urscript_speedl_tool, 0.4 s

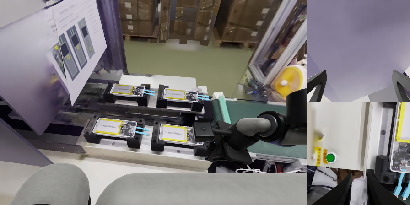R 166 411 187, -34 94 0, 4 1 100, 21. L -404 173 99, -25 32 91, -3 94 -34, 89. Base. Camera 676, 1 72 69, 100 -1 0

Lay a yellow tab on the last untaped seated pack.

speedl(in_tool([-0.192, -0.159, -0.020, 0.04, 0.00, -0.11]), a=5) # right
rq_move(194) # right
speedl(in_tool([0.000, 0.000, 0.000, 0.00, 0.00, 0.00]), a=5) # left
rq_move(3) # left
set_base([0.000, 0.000, 0.000])
